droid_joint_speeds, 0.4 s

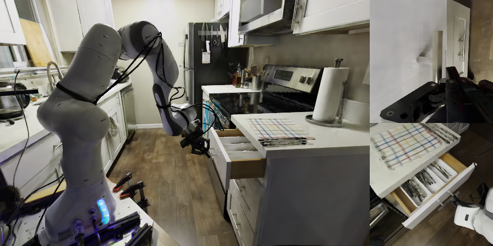R joints 11 35 -10 -122 -83 153 39, 586 -55 -152, 32 -53 -79, -57 55 -60, 0. Camera -127 -564 367, 68 65 -35, 69 -73 -2

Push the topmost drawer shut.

[-0.19, 0.20, 0.00, 0.34, 0.12, 0.06, -0.29, 1.00]
